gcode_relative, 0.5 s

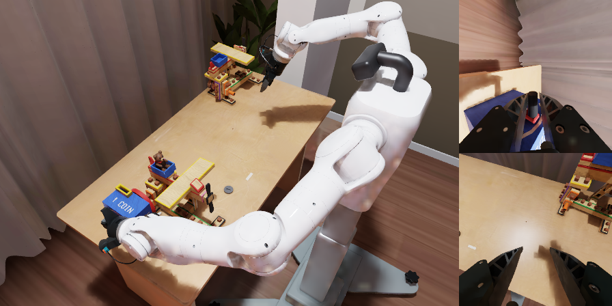R 480 -261 212, 35 13 -93, 33 -94 0, 49. L 560 540 136, 83 -5 -56, 56 -1 83, 17. Camera -79 816 1036, 39 -58 -71, -83 -56 0

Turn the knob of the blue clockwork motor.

T1 G91 G1 X0.0 Y0.0 Z0.0 A0.0 B0.0 C0.0 S49.8
T2 G91 G1 X-20.1 Y0.8 Z-6.4 A0.0 B0.0 C0.0 S0.5
